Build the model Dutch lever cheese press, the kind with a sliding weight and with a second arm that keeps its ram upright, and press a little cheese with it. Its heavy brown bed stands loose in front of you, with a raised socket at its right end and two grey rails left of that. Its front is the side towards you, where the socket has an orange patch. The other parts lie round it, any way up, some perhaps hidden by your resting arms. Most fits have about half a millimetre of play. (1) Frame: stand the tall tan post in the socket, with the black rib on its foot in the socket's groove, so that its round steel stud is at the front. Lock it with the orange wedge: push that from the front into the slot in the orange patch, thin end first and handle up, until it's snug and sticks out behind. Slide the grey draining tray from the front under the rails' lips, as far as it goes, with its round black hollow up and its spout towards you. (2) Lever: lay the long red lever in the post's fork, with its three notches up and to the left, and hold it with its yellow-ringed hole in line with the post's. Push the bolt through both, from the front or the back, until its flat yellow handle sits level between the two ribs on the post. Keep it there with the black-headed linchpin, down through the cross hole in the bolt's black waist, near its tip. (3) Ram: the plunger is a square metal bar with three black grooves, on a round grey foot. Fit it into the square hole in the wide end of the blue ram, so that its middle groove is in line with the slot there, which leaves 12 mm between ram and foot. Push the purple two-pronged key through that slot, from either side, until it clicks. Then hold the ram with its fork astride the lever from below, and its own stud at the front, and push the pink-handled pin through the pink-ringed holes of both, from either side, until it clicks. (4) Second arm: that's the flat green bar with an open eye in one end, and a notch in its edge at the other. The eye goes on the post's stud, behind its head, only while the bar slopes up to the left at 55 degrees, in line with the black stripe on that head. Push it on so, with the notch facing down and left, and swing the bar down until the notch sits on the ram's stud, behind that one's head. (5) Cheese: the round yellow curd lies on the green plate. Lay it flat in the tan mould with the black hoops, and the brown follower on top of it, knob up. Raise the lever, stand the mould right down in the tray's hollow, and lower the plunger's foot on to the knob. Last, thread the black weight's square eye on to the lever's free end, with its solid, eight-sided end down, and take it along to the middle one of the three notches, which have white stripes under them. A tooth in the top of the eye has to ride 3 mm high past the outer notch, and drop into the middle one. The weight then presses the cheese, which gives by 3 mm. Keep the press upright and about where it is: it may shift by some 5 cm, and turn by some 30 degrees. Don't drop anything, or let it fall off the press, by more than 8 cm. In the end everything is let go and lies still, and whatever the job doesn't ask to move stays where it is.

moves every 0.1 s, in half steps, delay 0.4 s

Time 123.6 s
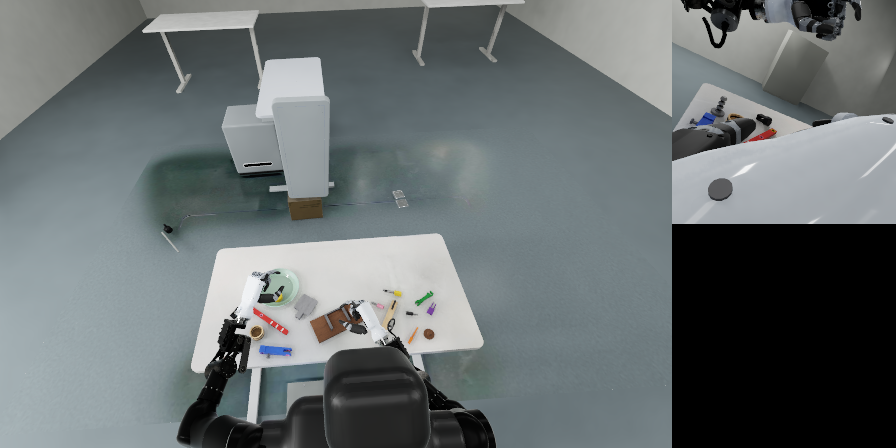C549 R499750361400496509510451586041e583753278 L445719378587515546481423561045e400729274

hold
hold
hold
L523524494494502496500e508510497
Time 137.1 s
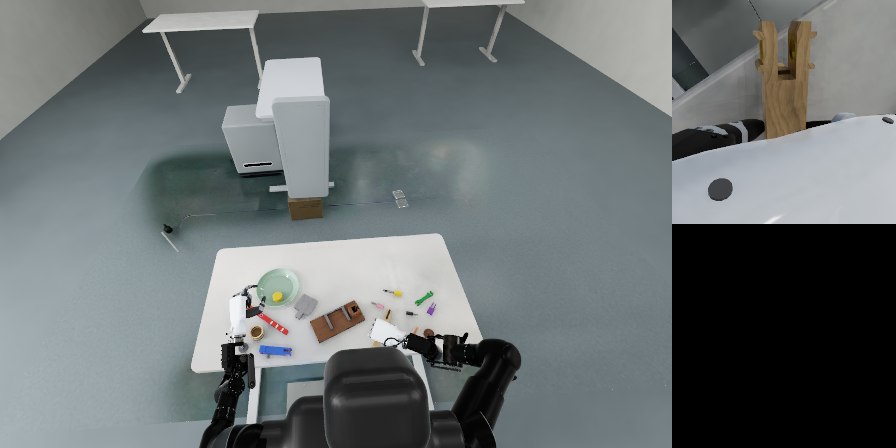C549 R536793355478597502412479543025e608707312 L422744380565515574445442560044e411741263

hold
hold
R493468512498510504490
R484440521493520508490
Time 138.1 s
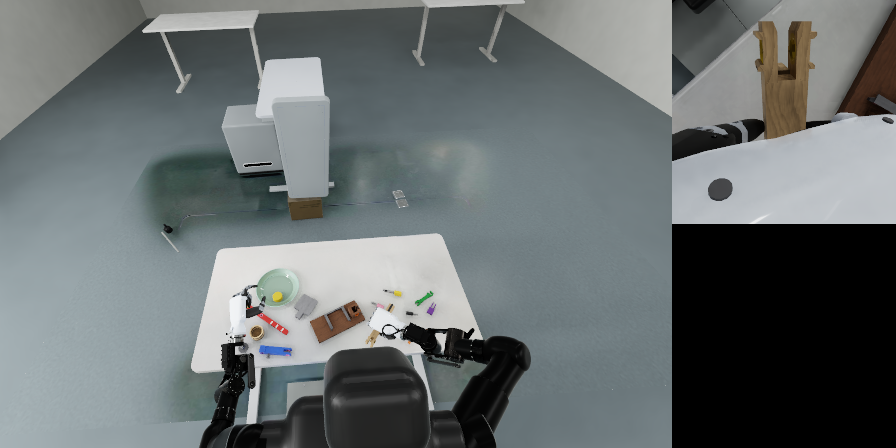C549 R533778360472596498422478558025e610700311 L422744380565515574445442560044e411741263

R480462533474516522490
R478464532476514524490
R480468531476512524490
R480470527476510526490
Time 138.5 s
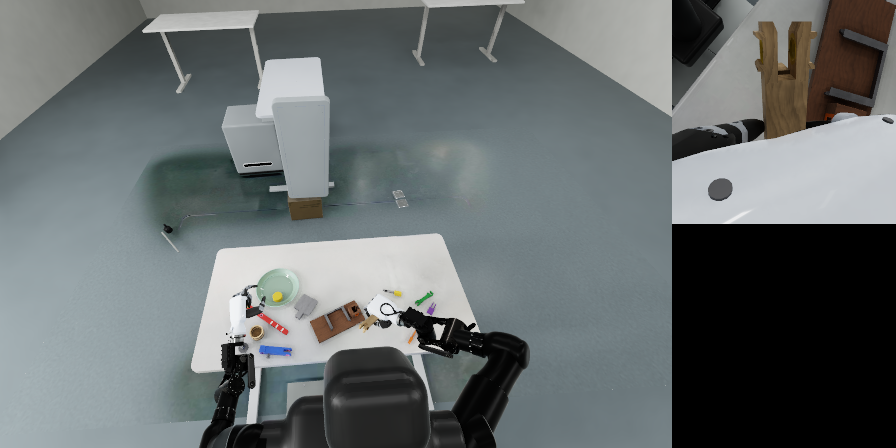C549 R529768366458590488436480575025e609697313 L422744380565515574445442560044e411741263

R482474527476512528490
R484478525476510528490
R484482523478508528490
R482482523478510528490
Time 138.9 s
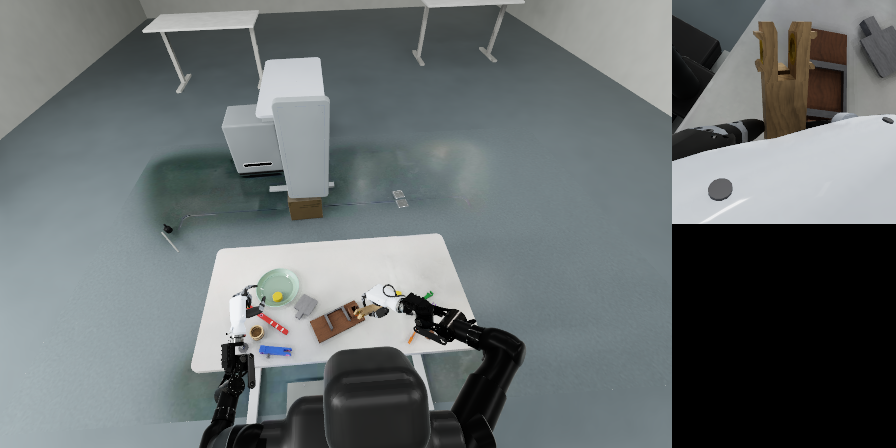C549 R524761372441577477448484584025e607698314 L422744380565515574445442560044e411741263

R482488521478510530490
R485488519480508531490
R487492517480508531490
R485492519482510533490
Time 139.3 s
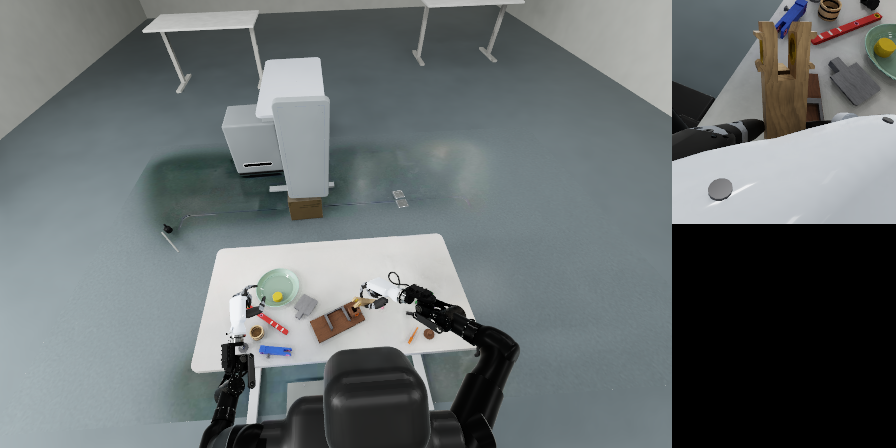C549 R521755377424558471457489590025e605701316 L422744380565515574445442560044e411741263

R485498517484510531490
R487502511486506525490
R489502507488504521490
R494502504493504512490
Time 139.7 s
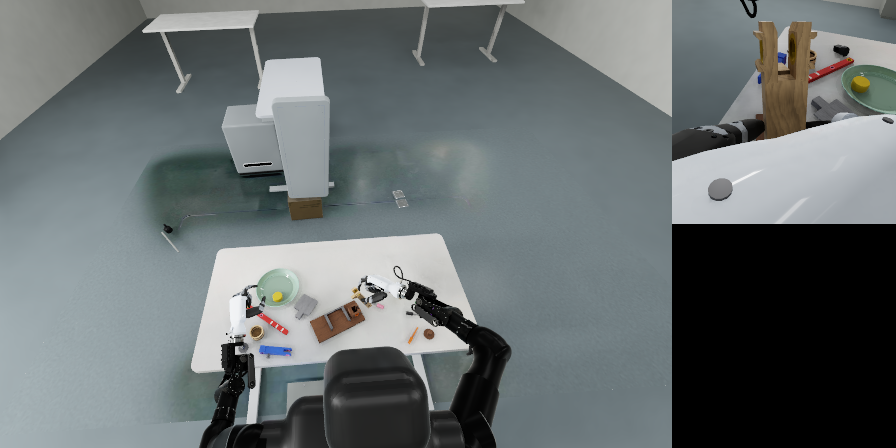C549 R517752381411534470465493594025e602706317 L422744380565515574445442560044e411741263

R496510504493504510490
R493510508493504514490
R491514507491504517490
R492512505491504515490
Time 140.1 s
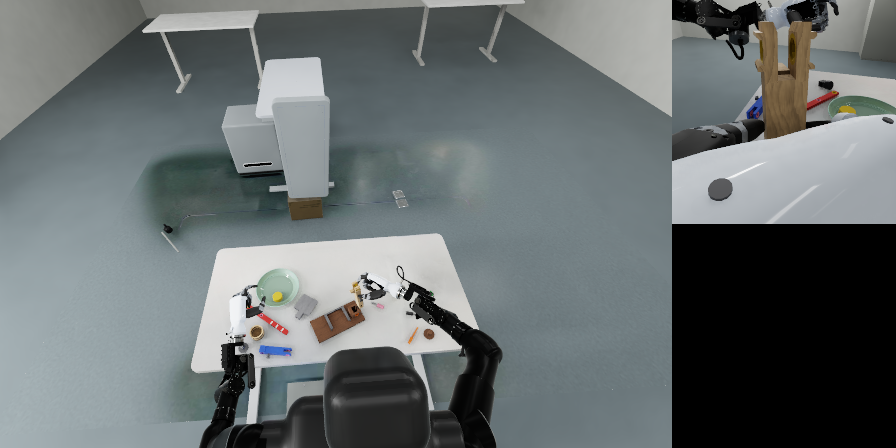C549 R515751384405516472471495595025e599712317 L422744380565515574445442560044e411741263

R496510502495504508490
R498504498
hold
hold
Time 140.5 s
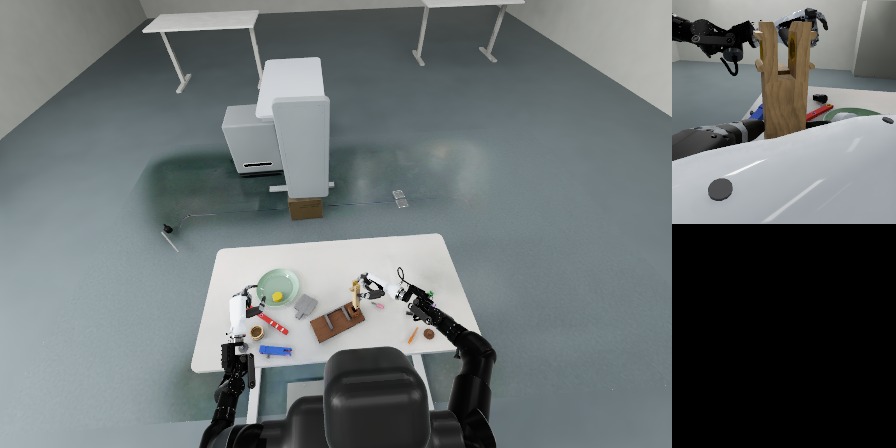C549 R514752385404505474474497597025e597716317 L422744380565515574445442560044e411741263

hold
hold
hold
hold
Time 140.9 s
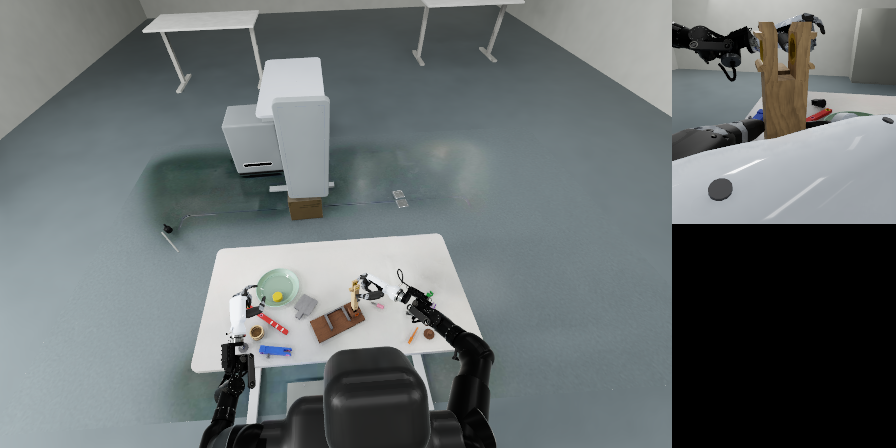C549 R513753385403502475475498597025e596718317 L422744380565515574445442560044e411741263

hold
R500508502
R500516502
R498522500
R498522498
R498514498
R498510498
R498512498
R498516496
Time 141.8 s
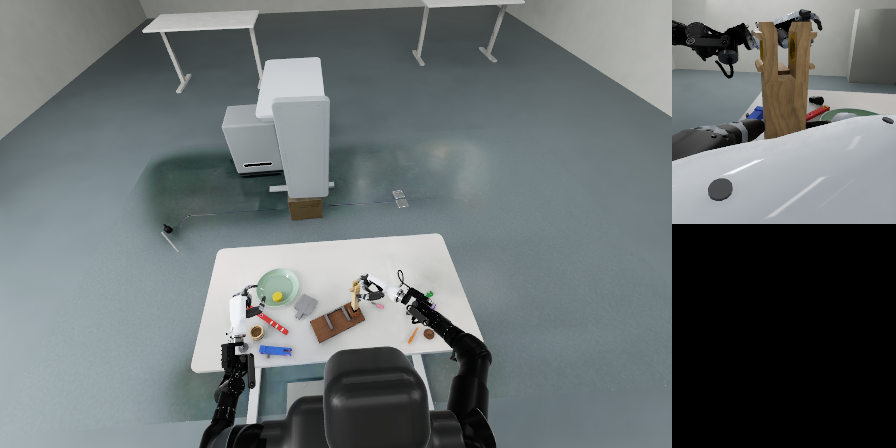C549 R514756386403502476476498597025e595719317 L422744380565515574445442560044e411741263

R496516496
R496518498
R498522498
R500522496e492516493
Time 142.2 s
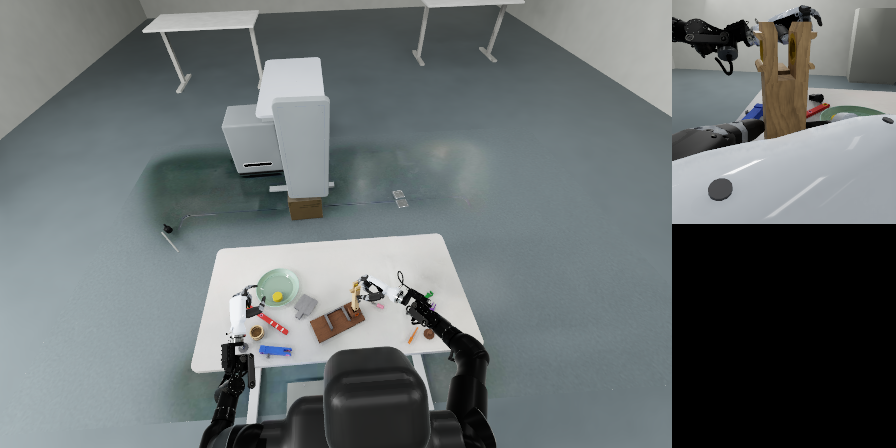C549 R514758386403502476476497597025e593720317 L422744380565515574445442560044e411741263

R502520496e496514494
R504522496
R502520496498498494490
R502520496498498494490
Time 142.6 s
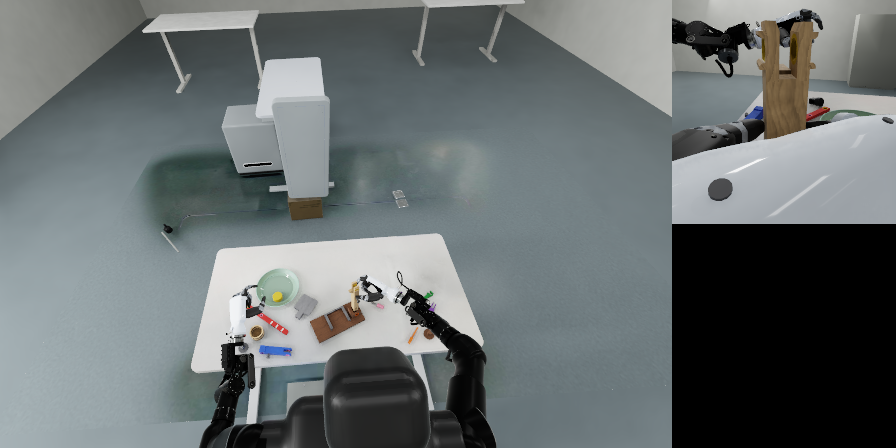C549 R513758386403500475475496597025e592721317 L422744380565515574445442560044e411741263

R502520496498500494490
R504520496
R504520496
R504520496
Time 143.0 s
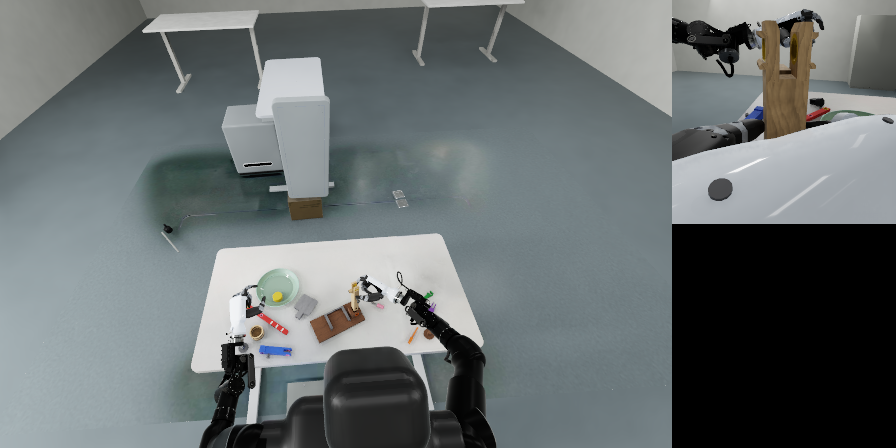C549 R513758386403500475475496597025e592723317 L422744380565515574445442560044e411741263

R504520496
R504520496496500496490
R504520496496500496490
R504520496496500494490
R504510496496500494490
R504502496
R504488498
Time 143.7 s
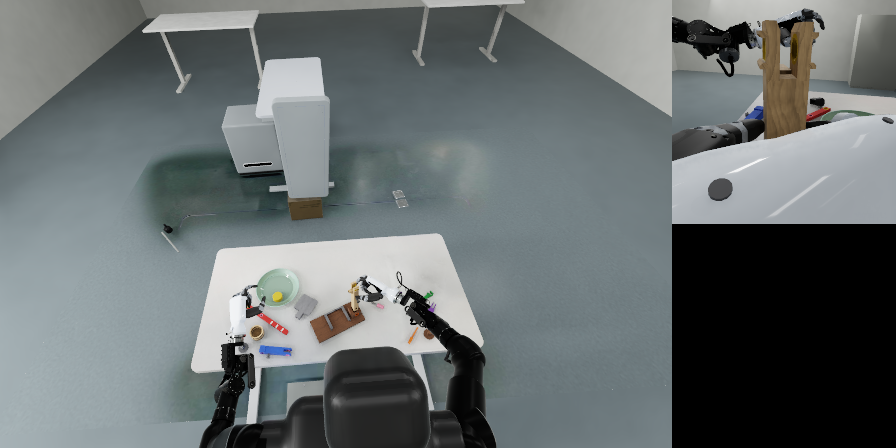C549 R513758386403500475475495597025e592723317 L422744380565515574445442560044e411741263

R502480500
R502484502
R502492502
hold
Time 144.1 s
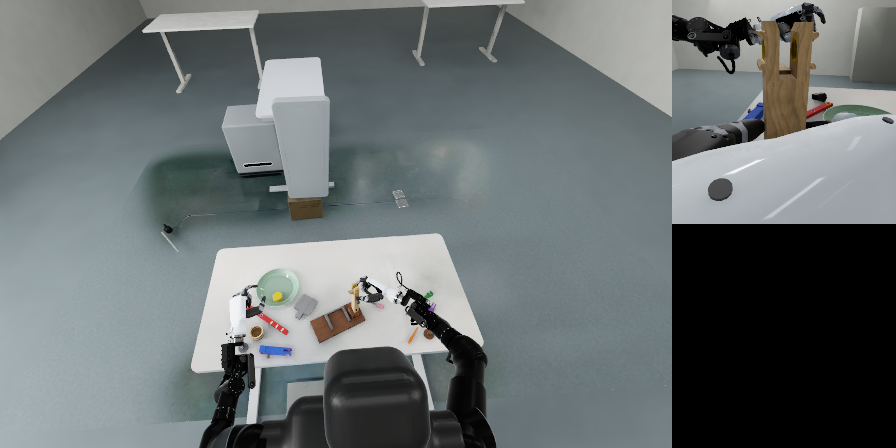C549 R513759385403502475475498597025e593722316 L422744380565515574445442560044e411741263

hold
hold
hold
hold
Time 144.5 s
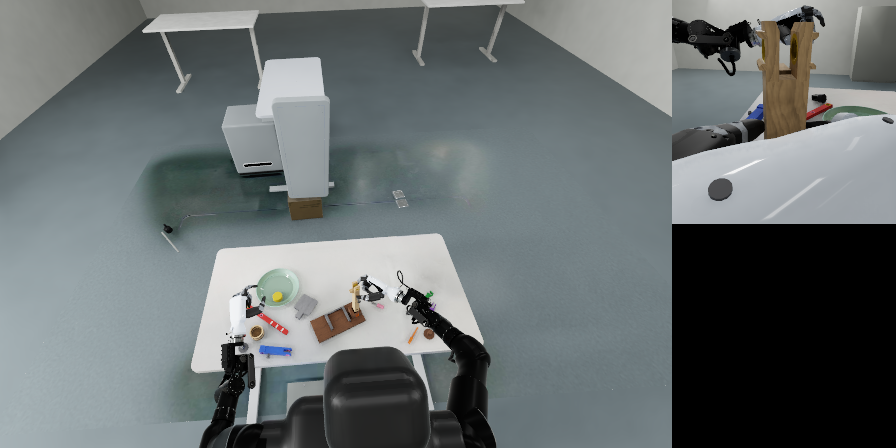C549 R514757385403503475475498597025e594721316 L422744380565515574445442560044e411741263

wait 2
R500502496502500504490
R501504492504500506490
R500514494
R500516498
R498516498
R498516498
R498518498
R500518498
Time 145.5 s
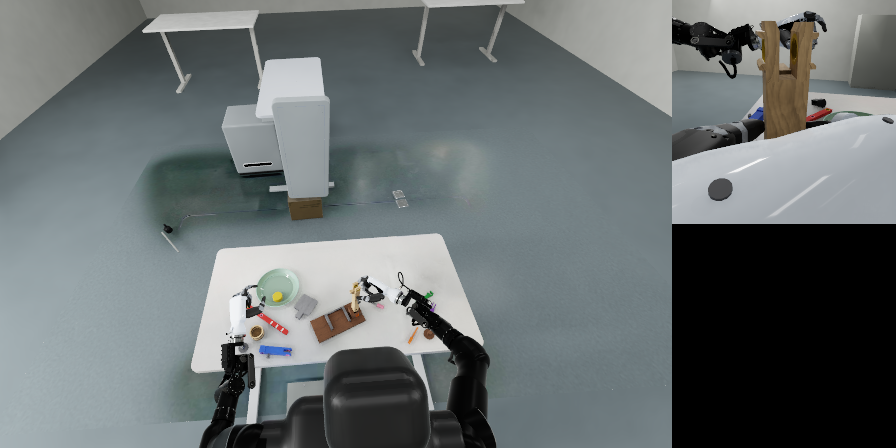C549 R514757385403500475475496597025e594722316 L422744380565515574445442560044e411741263

R500514498
R500508498e498512494
R498506498e500510494
R500508498
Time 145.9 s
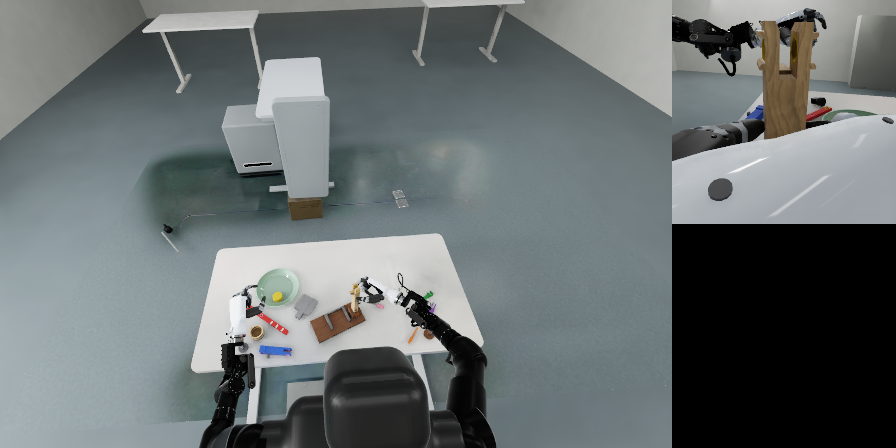C549 R514759385403500475475495597025e593723316 L422744380565515574445442560044e411741263

R500506498
R500504498
hold
hold
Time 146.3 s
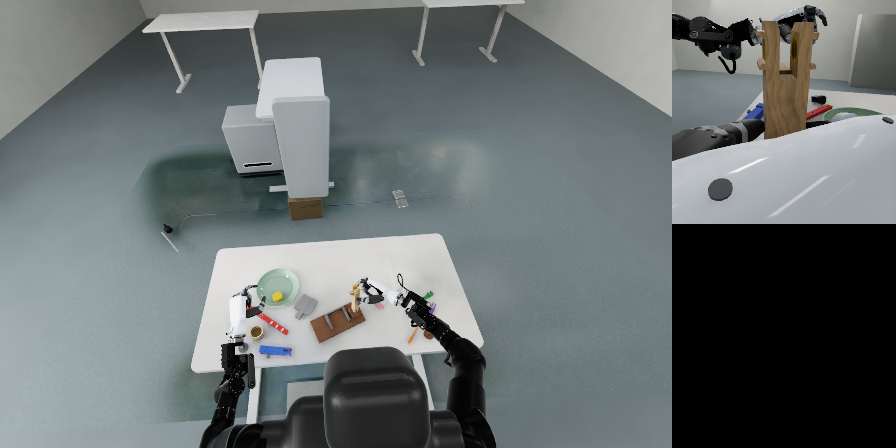C549 R514760385403500475475495597025e592724315 L422744380565515574445442560044e411741263

hold
hold
hold
R500510500
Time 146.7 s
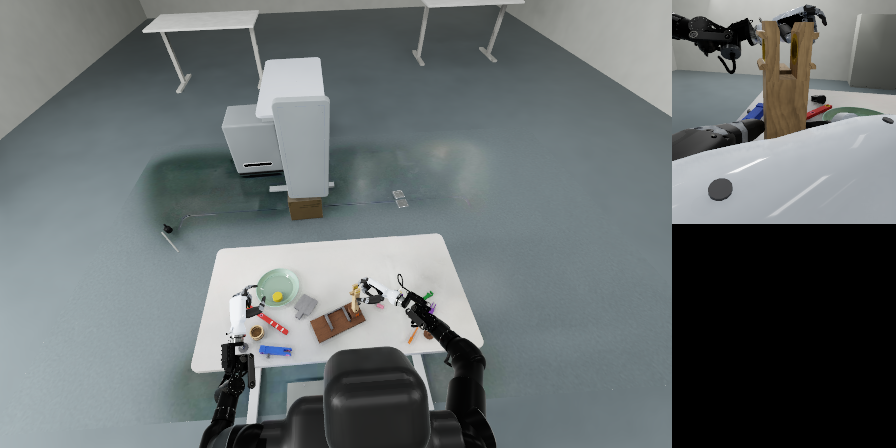C549 R514760385403500475475496597025e592725315 L422744380565515574445442560044e411741263

R500518502
R500514502
R498512502
R500512502
R500512500
R500510500502498500490
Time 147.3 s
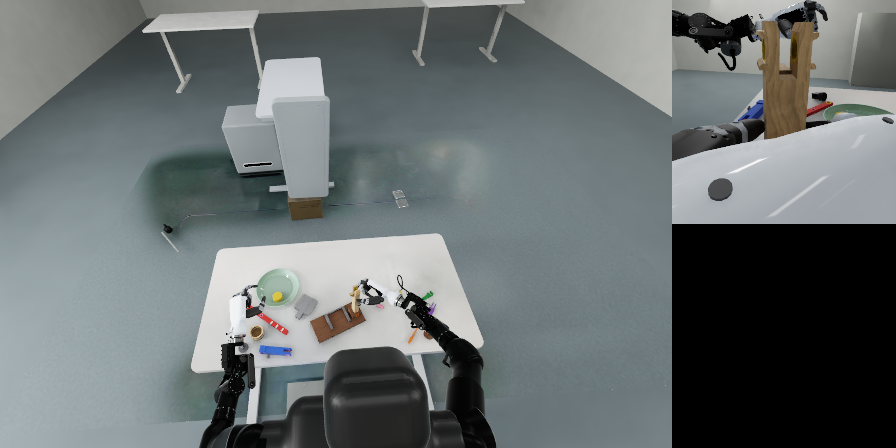C549 R514763385403501475475496597025e590726315 L422744380565515574445442560044e411741263

R500510502e484514497
R498510502
R500508502
hold
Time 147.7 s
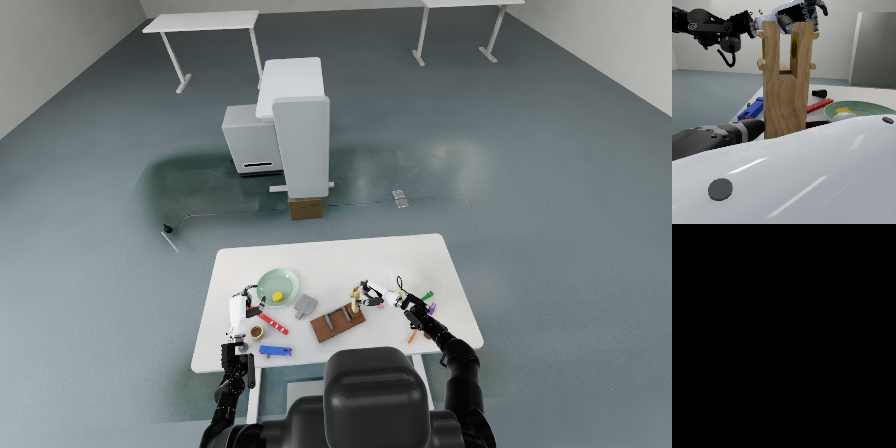C549 R514765385403501475475496597025e588727315 L422744380565515574445442560044e411741263

hold
hold
hold
R500500500500500500514
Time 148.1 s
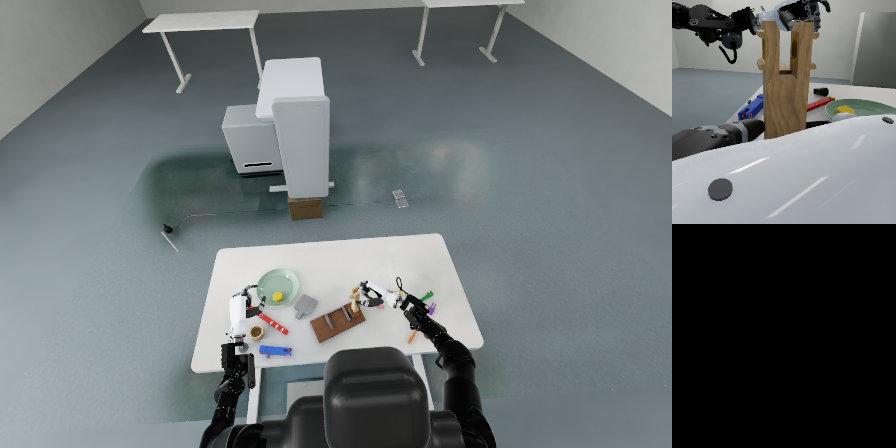C549 R514767385403501474474495596025e586729315 L422744380565515574445442560044e411741263

R500500500
hold
R500498500500500500494
R500498500500500500493
hold
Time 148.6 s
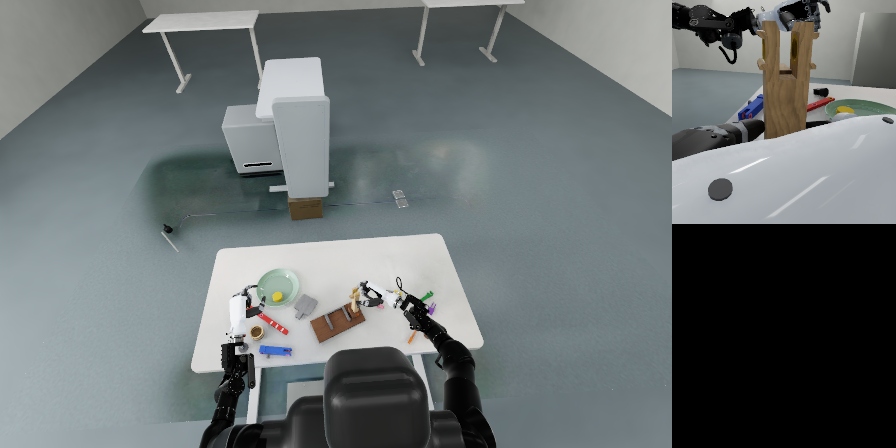C549 R514767385403500474474495596026e586729315 L422744380565515574445442560044e411741263

hold
hold
hold
R500500500500500500509
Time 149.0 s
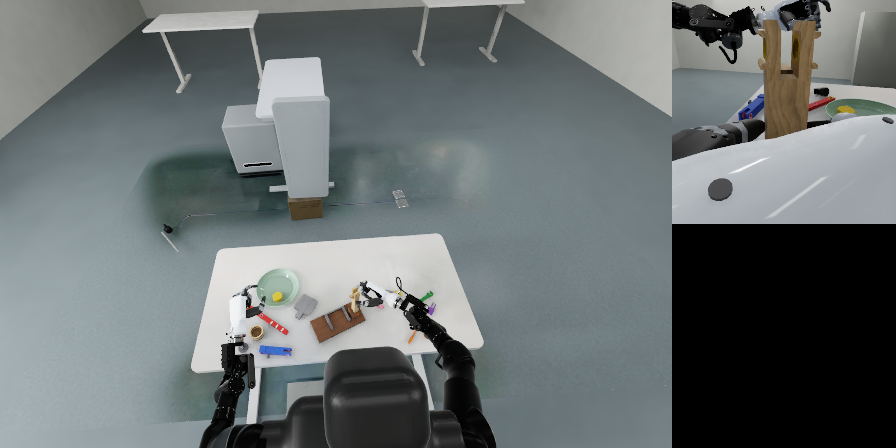C549 R513767385404501474474495596027e586729315 L422744380565515574445442560044e411741263

R500500502500500500509
hold
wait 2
R500500500500500500516
R500500500500500500516
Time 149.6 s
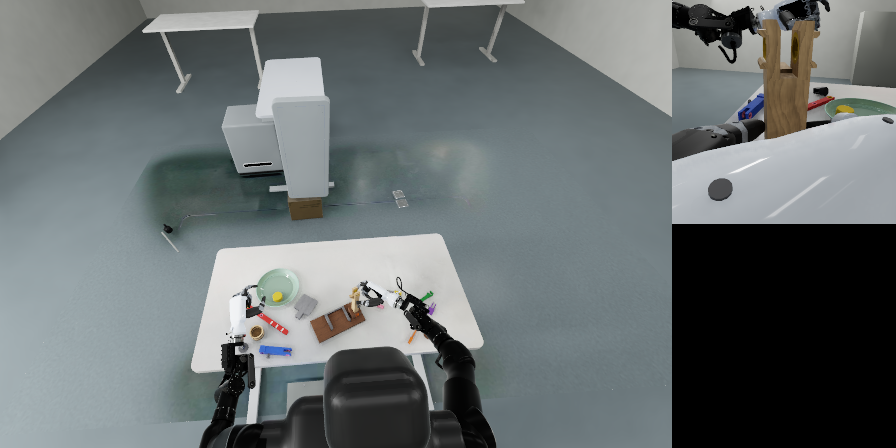C549 R514767385403501474474495596028e586729315 L422744380565515574445442560044e411741263

R500500500500500500509
hold
hold
hold
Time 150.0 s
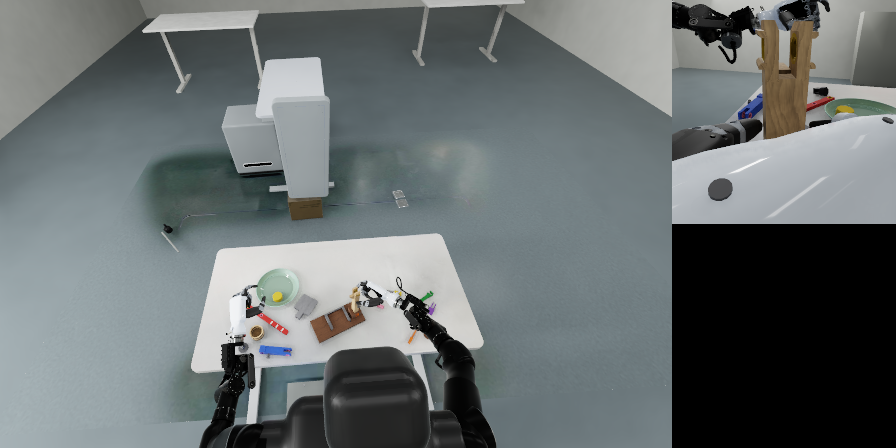C549 R514767385403501474474495596037e586729315 L422744380565515574445442560044e411741263

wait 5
R502500500
R506500500
R516492503
R526484506
R529478508
R531478510
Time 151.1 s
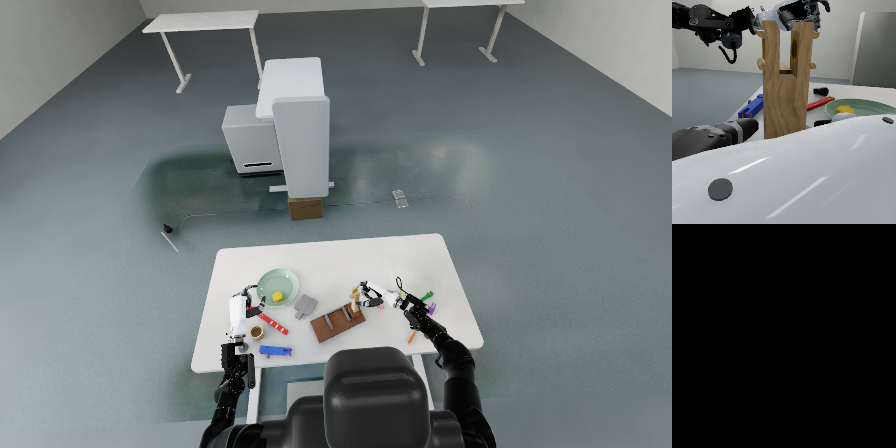C549 R514767385404501474474495596041e586729315 L422744380565515574445442560044e411741263

R532470504493508510500
R532460498485514519500
R531474488480514523500e539522459
R529484486478514524500e529530456
